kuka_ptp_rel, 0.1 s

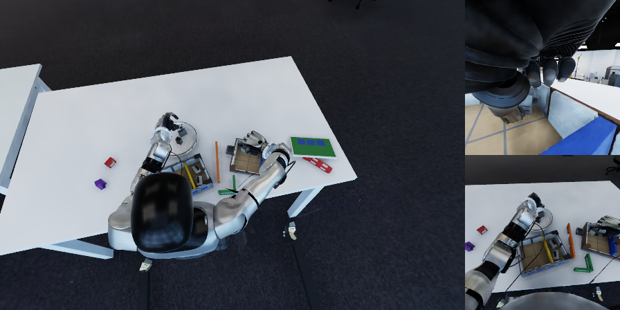R joints -70 -64 130 55 -9 -48 -56, 343 -243 30, 25 24 -94, -71 -61 -34, 29, tips -12 -76 134, -13 -118 132, 0 -81 80, 14 -82 76, 29 -85 72. L joints -51 5 -21 29 19 45 -4, 466 23 101, 39 -66 -64, 89 44 9, 33, tips -7 70 135, -10 115 132, 0 80 79, 14 84 74, 31 84 74. Camera -142 -125 831, 50 -6 -87, -14 -99 0

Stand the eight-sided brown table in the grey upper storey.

R: PTP_REL {A1 -0.50, A2 -0.50, A3 0.02, A4 -0.74, A5 -0.05, A6 0.03, A7 0.38}
R: GRIP(33.7)
L: GRIP(37.2)
